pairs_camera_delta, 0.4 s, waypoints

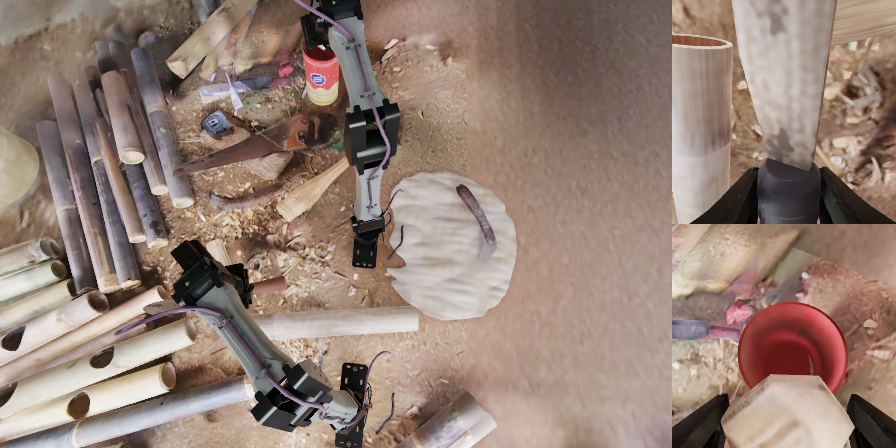R -35 -497 808, -17 -41 90, 97 -25 8, 60. L -230 164 768, 1 27 96, -20 -94 26, 29. Camera 940, 0 -26 -96

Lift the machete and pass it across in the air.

R: position x=+0 y=+0 z=+16 rotation rx=-2.1 ry=+0.8 rz=+0.3 grip=-27 | L: position x=+3 y=-5 z=-7 rotation rx=+0.2 ry=-0.4 rz=+0.1 grip=-29
